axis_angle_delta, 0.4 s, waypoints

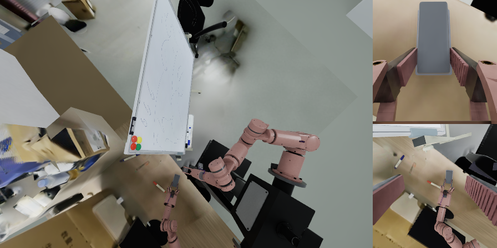R 418 31 436, 30 28 -91, -92 -17 -35, 80. L 413 284 22, 15 -54 -83, -97 -24 -2, 45. Camera 531 -131 1224, 6 -9 -99, -86 -51 -1

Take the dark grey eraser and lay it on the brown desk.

right position: 0.0 0.0 0.0; gripper: 8.1
left position: 0.0 0.0 -0.3; rotation: 0.00 0.71 -0.70 0.3; gripper: 3.3
